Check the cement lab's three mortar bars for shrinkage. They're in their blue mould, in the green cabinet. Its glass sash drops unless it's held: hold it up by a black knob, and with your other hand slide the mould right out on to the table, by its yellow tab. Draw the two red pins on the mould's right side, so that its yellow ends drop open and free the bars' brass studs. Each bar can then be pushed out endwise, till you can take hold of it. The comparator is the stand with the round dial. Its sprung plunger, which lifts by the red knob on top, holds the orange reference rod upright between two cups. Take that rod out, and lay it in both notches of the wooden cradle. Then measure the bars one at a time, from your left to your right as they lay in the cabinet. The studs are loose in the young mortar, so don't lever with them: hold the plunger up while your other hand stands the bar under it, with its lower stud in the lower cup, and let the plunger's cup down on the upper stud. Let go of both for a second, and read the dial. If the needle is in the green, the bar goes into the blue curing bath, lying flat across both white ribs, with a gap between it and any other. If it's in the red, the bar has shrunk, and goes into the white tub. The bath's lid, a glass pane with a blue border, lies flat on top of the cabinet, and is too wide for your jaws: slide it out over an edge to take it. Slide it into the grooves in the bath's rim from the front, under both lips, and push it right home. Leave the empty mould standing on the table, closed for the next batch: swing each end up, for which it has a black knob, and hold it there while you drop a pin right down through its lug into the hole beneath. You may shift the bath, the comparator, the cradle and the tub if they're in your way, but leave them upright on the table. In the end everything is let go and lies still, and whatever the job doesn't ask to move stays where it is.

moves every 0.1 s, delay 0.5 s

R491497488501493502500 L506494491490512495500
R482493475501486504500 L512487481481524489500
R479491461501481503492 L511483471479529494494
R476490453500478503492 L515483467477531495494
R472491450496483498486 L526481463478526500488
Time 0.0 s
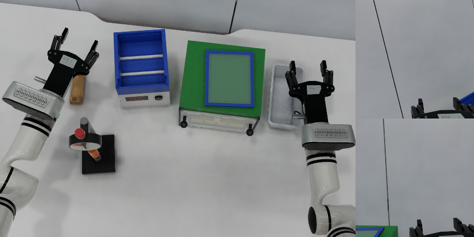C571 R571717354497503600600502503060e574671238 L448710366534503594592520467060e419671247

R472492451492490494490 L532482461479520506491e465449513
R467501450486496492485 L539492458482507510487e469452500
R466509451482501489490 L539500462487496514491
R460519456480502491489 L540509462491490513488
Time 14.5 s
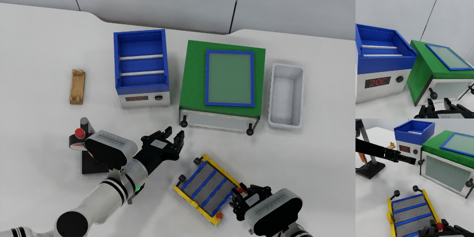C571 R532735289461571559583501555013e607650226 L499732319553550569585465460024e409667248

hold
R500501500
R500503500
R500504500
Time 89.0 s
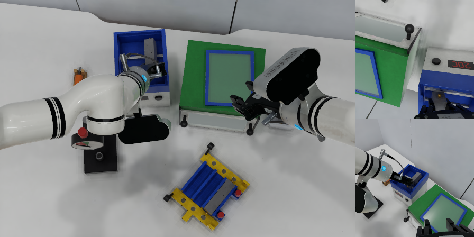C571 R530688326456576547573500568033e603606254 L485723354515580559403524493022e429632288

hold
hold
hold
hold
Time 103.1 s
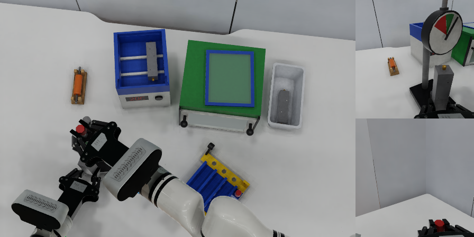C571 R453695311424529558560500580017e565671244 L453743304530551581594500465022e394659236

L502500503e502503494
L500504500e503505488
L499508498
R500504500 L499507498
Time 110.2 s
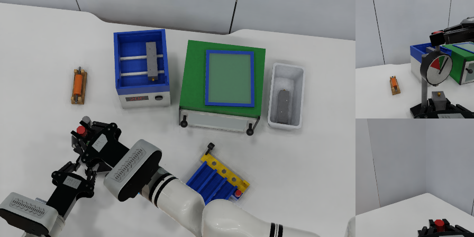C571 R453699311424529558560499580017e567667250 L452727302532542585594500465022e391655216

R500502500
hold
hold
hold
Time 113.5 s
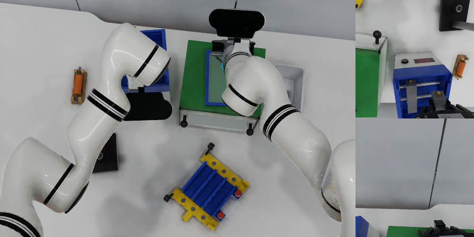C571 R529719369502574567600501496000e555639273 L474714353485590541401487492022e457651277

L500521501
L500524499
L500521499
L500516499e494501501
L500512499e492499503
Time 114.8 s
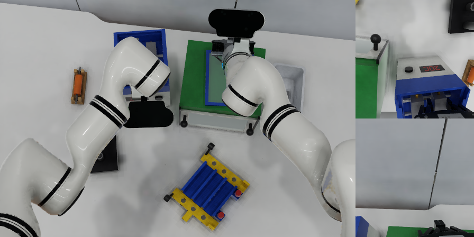C571 R530719369502574567600500497000e555639273 L475725353486590541401489492027e455652277

L497500500
L497500500
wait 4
R500504500 L500494498
R500508500 L500488497
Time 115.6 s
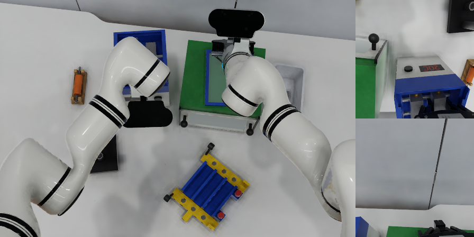C571 R530719369502574567600500497000e555639273 L475724353486590541401488492026e455652277

R500511499 L502484498
R499512498 L506482498
R499508498 L507478497
R498504498 L507474496e490491508
R498502493497500501500 L508482498e490491508
R498502488494500501500 L506492502
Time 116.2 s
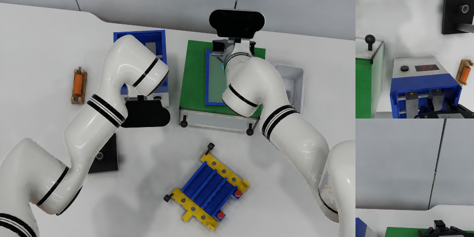C571 R530720370502574568600500497000e554640273 L473721352484590540401486491026e454652277

R500502487493501500500 L506498501
R501502487493502500500 L507499501
R499502486493501500500 L507499501
R499502486493500500500 L507500501
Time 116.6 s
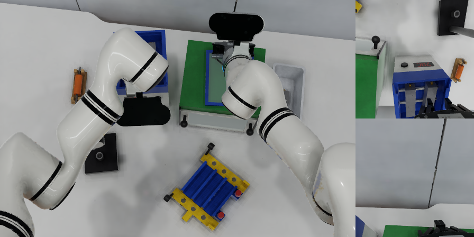C571 R529722369502575566600500497000e553640272 L473713350484590540401486491026e452651279

R499501486494500501500 L506499501
R499501486494501501500 L504500500e495495504
R500502486493501500500 L502500500e494495504
R500502486493501500500 L499498502
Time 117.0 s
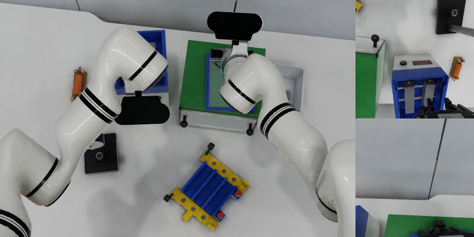C571 R529723364502581559600500497000e554638273 L473712350484590540401487491026e451650280

R499501492496500501500
R500501496 L502501499
R500494499
R501487501
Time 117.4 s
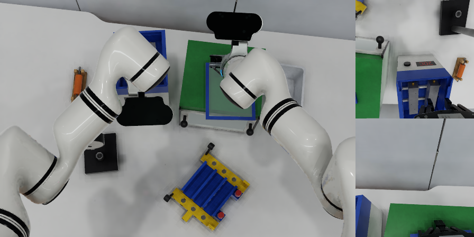C571 R529723358502586552600500497000e554637274 L474712350485590541401488492026e450649280

R501489502
R499496501
hold
hold
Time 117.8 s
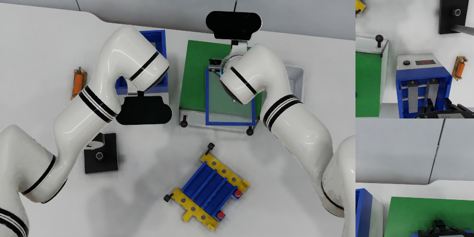C571 R528722356501587549600500497000e555636274 L475712350486590541401488492026e450649281

hold
R499501498
hold
hold
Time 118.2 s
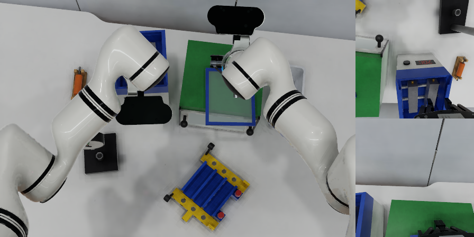C571 R528719357501587549600500497000e555634274 L474712350485590541401488492026e450649281

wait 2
R504495486501502511514
R508490473502504523506
R521489463499502532507
R524489457496500539500
R526492454494504542513
R526495453492509542511
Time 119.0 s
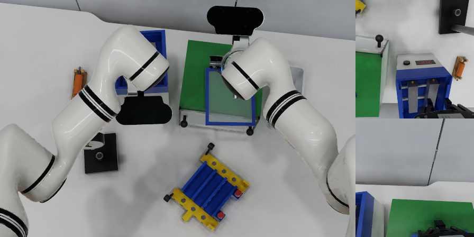C571 R526719354495587550600508496002e564636271 L474712350485590541401488492026e450648281

R523500452496518539517
R519504452499526536511
R511513457505529532508
R509519469508532531500
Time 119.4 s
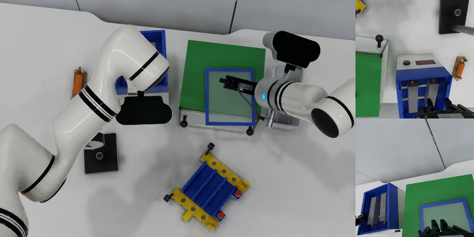C571 R529713337450573548581558496013e593645252 L474712350485590541401488492026e450648281

R504526484507527532500
R501529497507521533500
R494516502504511522500
R487504500500502510500e491503510
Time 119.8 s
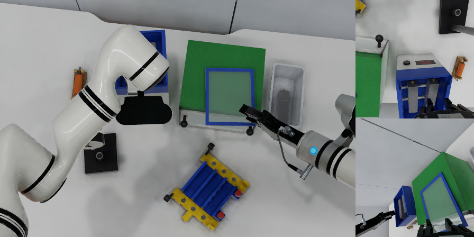C571 R536712320438540568541590485029e593663220 L474712350485590541401488492026e450648281

R495496502e503500503
hold
hold
hold
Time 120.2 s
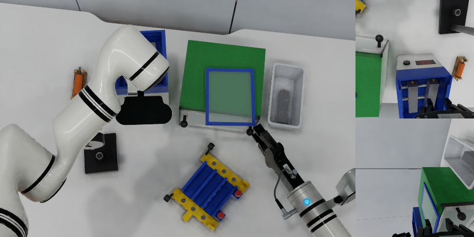C571 R539723316452510587501599489030e569678205 L474712350485590541401488492026e450648281

hold
hold
hold
hold
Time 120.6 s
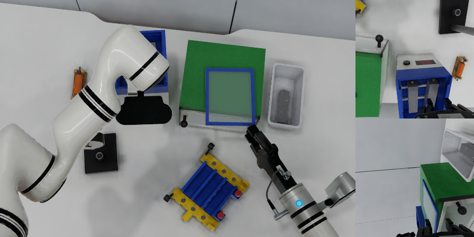C571 R538722317452509587499599489030e567678208 L474712350485590541401488492026e450648281

R495501508
R489502517
R486501521
R485501520
R491498512501500500490e504499512
R496495504501500500489e508499502
R502496500500500500483
R503496500500500500488
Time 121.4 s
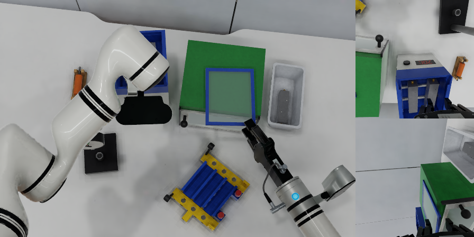C571 R535722322452509587500599490030e567678211 L474712350485590541401488492026e450648281

R501498499500500500484
R501500499500500500490
hold
hold
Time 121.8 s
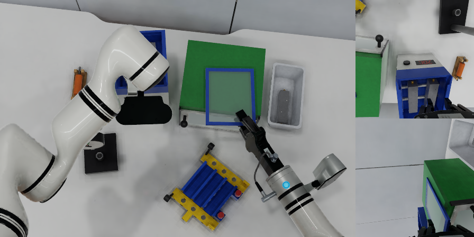C571 R532721326451508587500600491017e567678214 L474712350485590541401488492026e450648281

hold
hold
hold
hold
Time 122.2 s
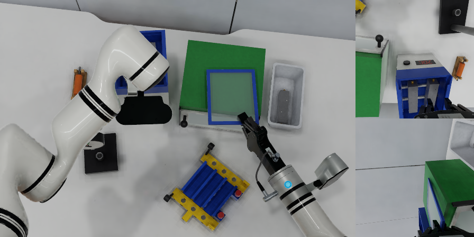C571 R532720325451508587500600491004e568678213 L474712350485590541401488492026e450648281

hold
R501493494
R501486489
R489482477499496499497
R478483467498493497497
R467477466492485493497
R462472470486480490497e589459520
R460467476486476485497e607427581
R461472479486476484497
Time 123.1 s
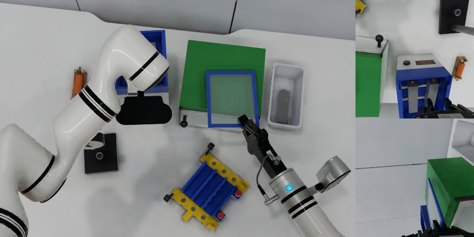C571 R530716321449509585499599489004e573676208 L474712350485590541401488492026e450648281

R482478494495484486497
R474491501502494493498
R456506498504500499497
R449515496511507509497
